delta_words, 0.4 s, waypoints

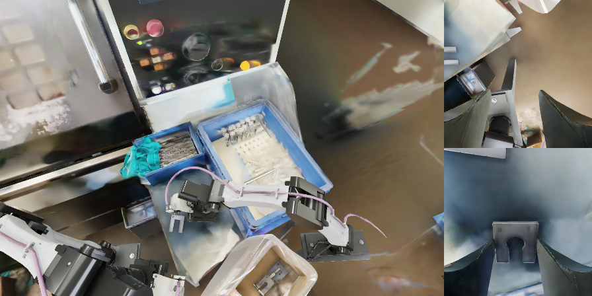R -60 952 228, -33 94 -1, -3 0 100, 48. L -176 726 -5, 46 89 -5, -12 0 -99, 53. Camera 1068, 0 89 46, 100 0 0

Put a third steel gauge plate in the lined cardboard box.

R right 3 down 4 near 2 tipright 1 close 45 L left 18 down 9 near 2 tipaway 1 cw 4 tipleft 4 open 1
